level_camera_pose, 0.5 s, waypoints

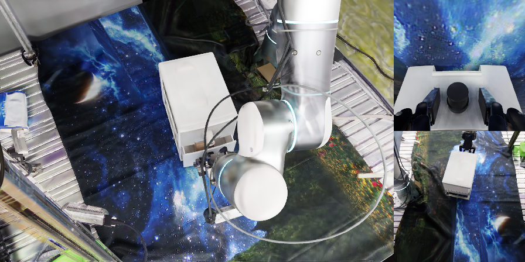R 58 931 395, -15 84 51, -96 0 -28, 46. Camera 1000, 2 89 46, 100 -2 0
R514733349485584551404500472046

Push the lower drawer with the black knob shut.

R513733354485584552404500471046
